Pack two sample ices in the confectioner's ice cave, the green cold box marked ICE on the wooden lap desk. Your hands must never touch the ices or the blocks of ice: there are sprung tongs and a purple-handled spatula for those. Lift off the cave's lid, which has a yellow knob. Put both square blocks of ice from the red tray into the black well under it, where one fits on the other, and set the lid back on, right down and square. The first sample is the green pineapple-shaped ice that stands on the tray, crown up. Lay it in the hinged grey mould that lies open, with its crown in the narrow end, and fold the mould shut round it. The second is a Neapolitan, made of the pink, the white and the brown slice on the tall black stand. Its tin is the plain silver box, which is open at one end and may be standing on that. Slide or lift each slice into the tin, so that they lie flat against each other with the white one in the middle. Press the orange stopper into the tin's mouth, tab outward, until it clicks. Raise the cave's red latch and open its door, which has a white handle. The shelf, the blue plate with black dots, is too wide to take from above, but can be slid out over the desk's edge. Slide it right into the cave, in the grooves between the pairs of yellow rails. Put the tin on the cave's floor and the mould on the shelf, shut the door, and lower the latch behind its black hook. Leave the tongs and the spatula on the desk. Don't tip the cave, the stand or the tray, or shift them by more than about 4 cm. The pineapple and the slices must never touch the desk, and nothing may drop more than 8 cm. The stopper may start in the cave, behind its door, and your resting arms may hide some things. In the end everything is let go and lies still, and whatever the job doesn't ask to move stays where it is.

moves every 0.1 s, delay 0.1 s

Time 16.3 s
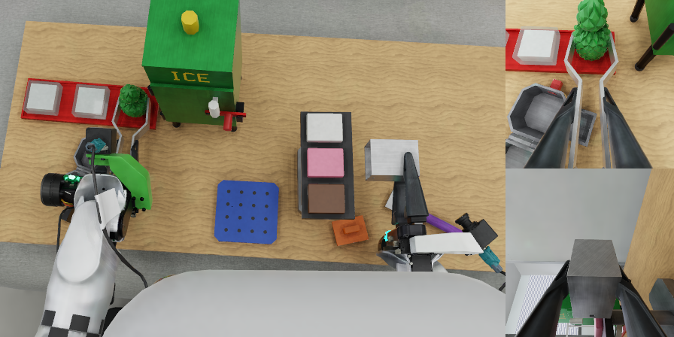C576 R545663296497500600500600500034e568651218 L455683308505558581600500494022e447652231

L500500500500500500479
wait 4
L500489499500502502490
L499477499500505503490
L495479495501517508490
L493485490501528513490
L489488485497533517490
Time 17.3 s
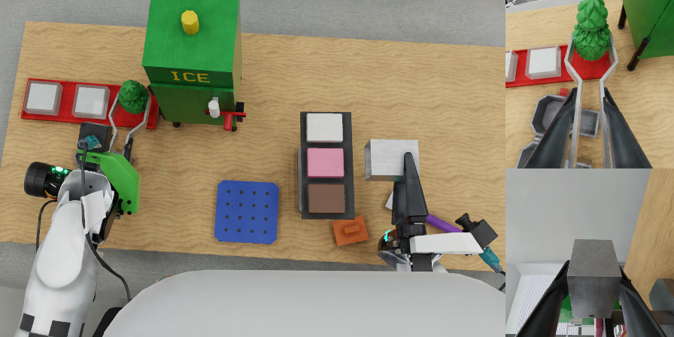C576 R545663296497500600500600500034e568651218 L455675307515558580597508476022e441649230

L487487482495536519490
L490485483492535522490
L494483486491533523490
L496483490490529527490
L496483493490525531490
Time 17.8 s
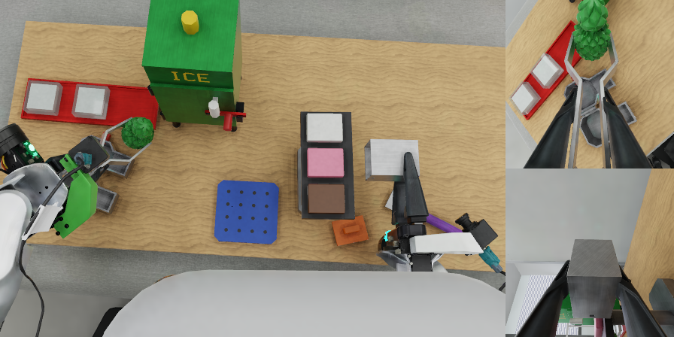C576 R545663296497500600500600500034e568651218 L451669298533578553554530422022e426637233

L495483495491522533490e489472524
L493484496491519535490e490466526
L490488495491518537490
L489489496491517537490
L489493496490515535490
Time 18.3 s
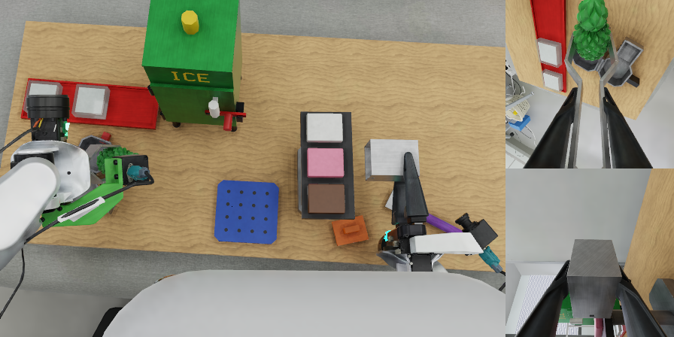C576 R545663296497500600500600500034e568651218 L447663294491595530499530405022e422623245

L488495496490514534490
L491499496490512527490
L492502497491510521490
L494502498494506515490
L496501499496504510490
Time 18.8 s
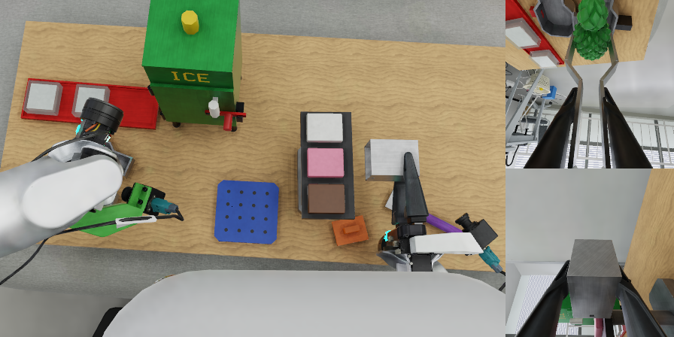C576 R545663296497500600500600500034e568651218 L442663291451585521468505405022e427611256

L499500500498502505490
hold
hold
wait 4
L500507500
L500514500
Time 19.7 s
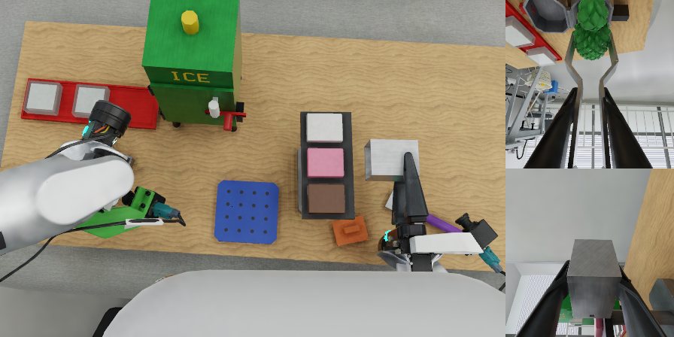C576 R545663296497500600500600500034e568651218 L442664291446581520465500406022e429610259

L500515499
L500512499e506498506
L501507499e505495505
hold
hold
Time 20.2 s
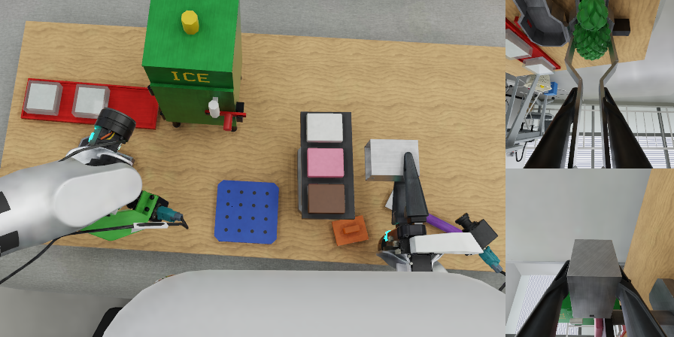C576 R545663296497500600500600500034e568651218 L442669291446582520465500406022e431611260

hold
L500500500500500500509
hold
hold
hold
hold
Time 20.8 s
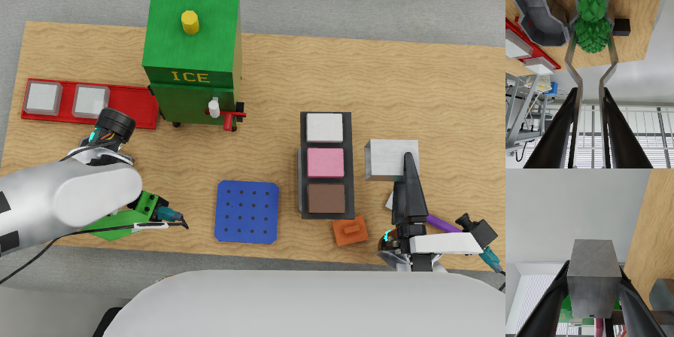C576 R545663296497500600500600500034e568651218 L442669291446582520465500406022e431611260

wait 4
L500492500
L500484500
L502480501502500498500
L504480501503500497500e498479499
L517485503510502490500e499482499
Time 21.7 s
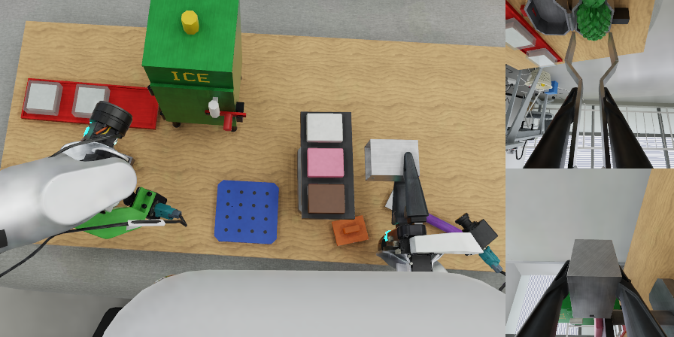C576 R545663296497500600500600500034e568651218 L442663291447582521466501406022e430608259

L529489506516503484500
L542493507521508477500
L552493508525514473500
L553495506522519472500
L551495505520522473500
